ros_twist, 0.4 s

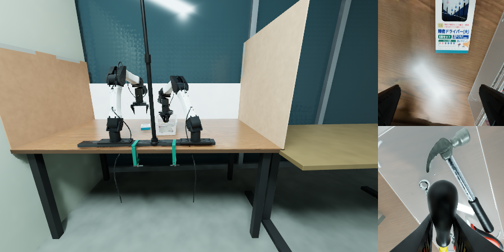R 365 -16 69, 3 2 -100, -35 -94 -3, 23. L 330 180 151, 6 1 -100, 24 -97 0, 91. Camera -893 -193 369, 97 -2 -26, -2 -100 0

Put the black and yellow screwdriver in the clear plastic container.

right_twist: {linear: {x: -0.001, y: 0.001, z: -0.023}, angular: {x: 0.00, y: 0.00, z: 0.02}}
right_gripper: {position: 0.000}
left_twist: {linear: {x: 0.000, y: 0.000, z: 0.000}, angular: {x: 0.00, y: 0.00, z: 0.00}}
left_gripper: {position: 0.092}
